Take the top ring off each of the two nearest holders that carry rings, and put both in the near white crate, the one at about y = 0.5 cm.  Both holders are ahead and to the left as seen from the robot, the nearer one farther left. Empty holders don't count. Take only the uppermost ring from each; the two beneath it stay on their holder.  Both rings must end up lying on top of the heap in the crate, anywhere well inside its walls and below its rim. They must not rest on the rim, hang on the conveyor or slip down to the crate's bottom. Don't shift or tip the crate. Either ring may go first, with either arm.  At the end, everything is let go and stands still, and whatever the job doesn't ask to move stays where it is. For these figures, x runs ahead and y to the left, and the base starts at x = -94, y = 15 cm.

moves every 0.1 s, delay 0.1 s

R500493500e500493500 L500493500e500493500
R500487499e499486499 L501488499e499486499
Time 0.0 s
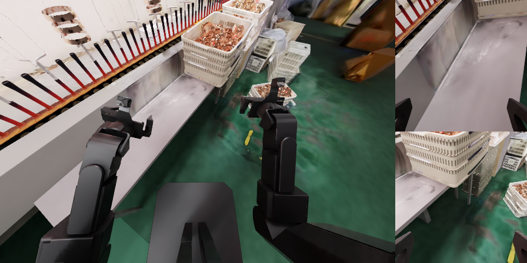C560 R562581339498534594600499502099e575607229 L447585318498539592595531489099e423602208

R500481499e499480499 L501482499e499479499
R500475499e500474499 L500475499e499473499
R500470500e500470500 L500470499e500469499
R500465500e500466500 L500467499e500465499
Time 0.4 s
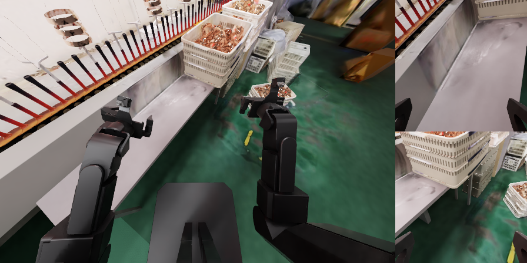C560 R562581338498535594600499502099e575608229 L447586318498539592595531489099e423602209

R500462500e499462499 L501463499e500462499
R499457501e499458499 L502458500e500458498
R499455501e499454497 L501455502e500453498
R499456501e499450494 L500456502e500449495
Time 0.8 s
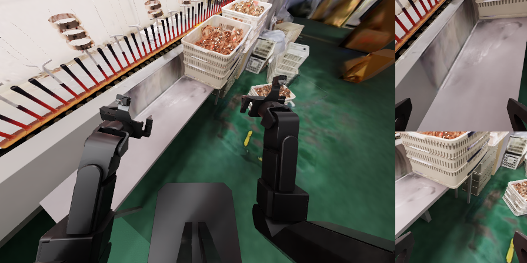C560 R563579338499536593600500501099e576608231 L447583318498541591595530489099e423602210

R499457501e499447491 L500456501e502445491
R499456501e499443488 L501456500e503441489
R498456500e498439485 L501455501e504437486
R498456500e497436482 L501456501e505433483
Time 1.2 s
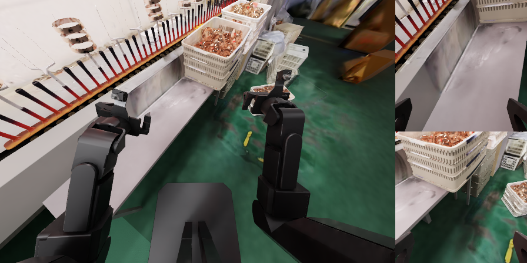C560 R563575338499536593600500501099e576607234 L447579318498541591595530489099e422602213

R497463501e497439479 L500463501e507437480
R498471501e496442477 L501470500e508440476
R498470500e496439475 L500469499e509436475
R498473499e496442476 L500473499e509439476
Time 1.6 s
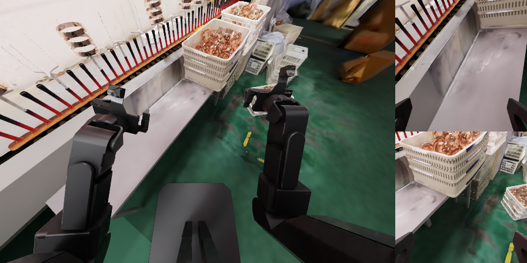C560 R563573339499535594600500501099e576607235 L447577318498539592595531489099e421602214

R498469500e496438475 L501469499e509435475
R498473500e496441476 L501472499e509438475
R498468500e496437475 L501468500e509434475
R498472500e496440475 L501471499e509437475
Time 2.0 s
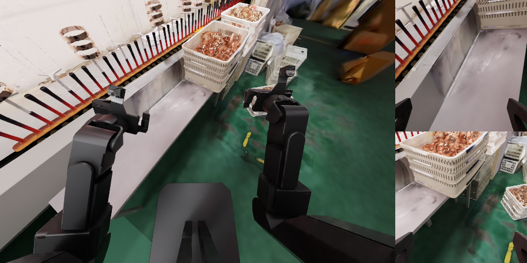C560 R563573338499536593600500501099e576607235 L447578318498540592595531489099e421602214

R498473500e496443475 L501473500e509440475
R498470500e496439475 L500469500e509436475
R498473500e496442476 L500474499e509439476
R498469500e496438475 L501469499e509435475
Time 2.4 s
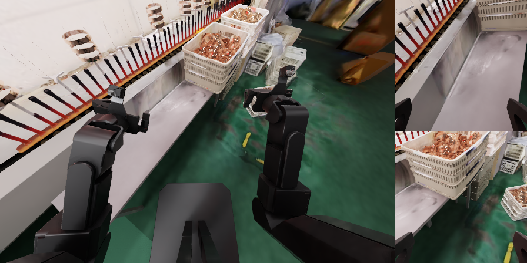C560 R563573339499535594600500501099e576607235 L447577318498539592595531489099e421602214

R498473499e496441475 L500473499e509438475
R498470500e496439475 L501470500e509436475
R498474500e496442475 L500473499e509439475
R498477500e496445475 L500476499e509442475
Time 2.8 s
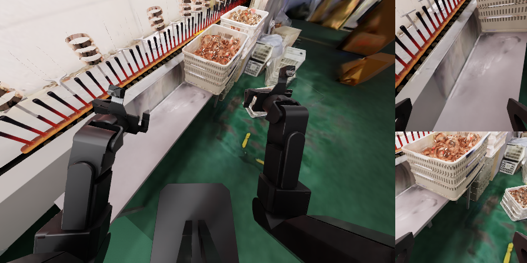C560 R563573339499534594600500501099e576607235 L447577318498539592595531489099e421602214

R498480499e496448476 L500480499e509445476
R498482499e496451477 L501482499e509448477
R498486499e496454477 L500487498e508451477
R498487499e496456479 L499489498e508454479
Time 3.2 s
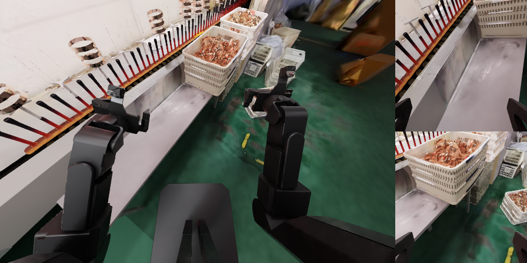C560 R563574339499533594600500501099e576607234 L447577319499537593594531489099e421602213

R498484499e496459482 L499488499e508457482
R499484499e496462484 L501485500e508461485
R499484500e497464486 L501484500e506464487
R500484500e497467489 L500484499e505466488
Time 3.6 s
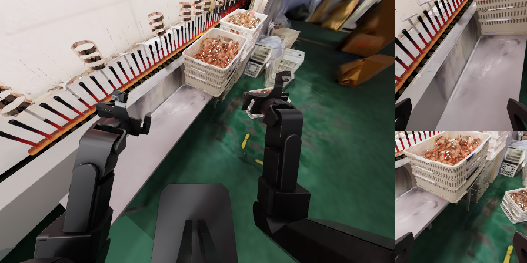C560 R563577339499534594600499502099e576608232 L447581319498538592595531489099e422602211

R500483500e498470491 L500484499e504469490
R500483500e498473492 L500484500e503472493
R500484500e498476494 L500483501e502475496
R500484500e498479496 L500483500e501478497
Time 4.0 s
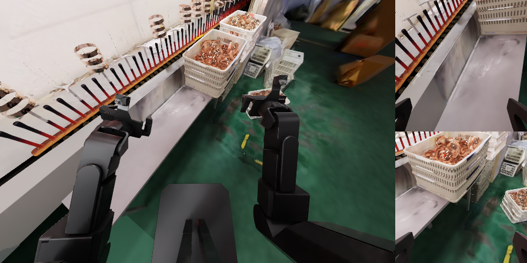C560 R563580339498534594600499502099e576608230 L447584319498539592595531489099e423602209

R500484500e498481497 L500484500e501481497
R500486500e498484498 L500486500e501484497
R500489500e498487498 L500489499e501487497
R500491500e499490499 L501492499e501490498
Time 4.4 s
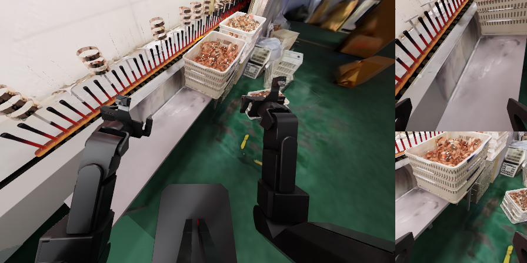C560 R562581339498534594600499502099e576608230 L447585319498539592595531489099e423602209

R500493500 L501495500
R500494501 L501496500
R500495501 L500497500
R500495501 L500497500
R501495501 L501497500
R501495501 L501497500
R500496500 L500498500
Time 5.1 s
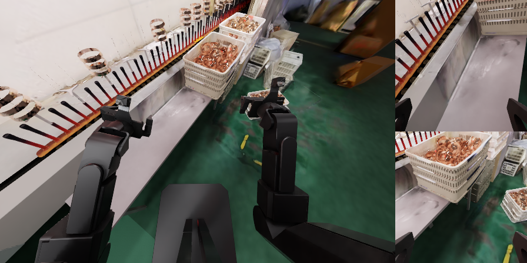C560 R562581338498535594600499502099e576608229 L447585318498539592595531489099e423602209

R500497500
R500498500
R500498500
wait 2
B505498500
B509497500
B514495500
